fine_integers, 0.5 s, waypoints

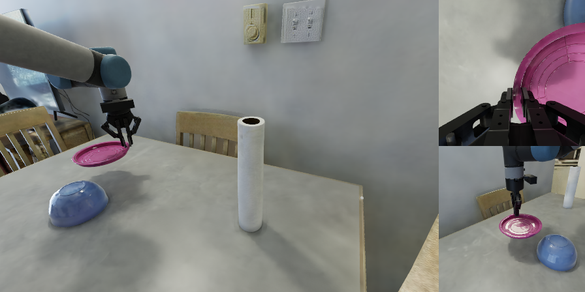R 724 164 129, 0 0 -100, -85 53 0, 11. Camera 295 -477 425, 77 47 -43, 49 -87 -6
72394,16411,12854,15249,-27405,22,1069

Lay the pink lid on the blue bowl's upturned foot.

58443,11009,12045,15275,-27422,44,28
